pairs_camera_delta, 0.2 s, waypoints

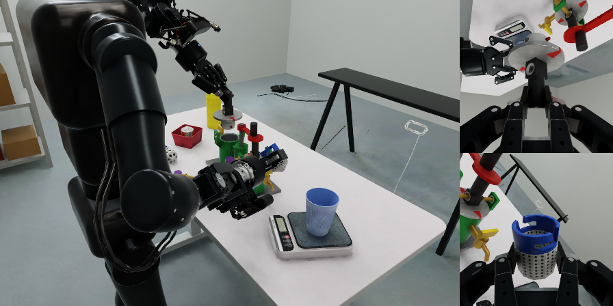R 122 20 917, 60 -19 78, 65 -45 -61, 51. L -9 -151 932, 66 74 9, 37 -44 82, 23. Camera 652, 0 -88 -48

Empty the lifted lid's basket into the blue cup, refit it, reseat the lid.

R: position x=-94 y=-32 z=+61 rotation rx=+22.3 ry=-14.7 rz=+28.2 grip=-41 | L: position x=+0 y=+0 z=+0 rotation rx=-0.1 ry=-0.1 rz=+0.1 grip=-23
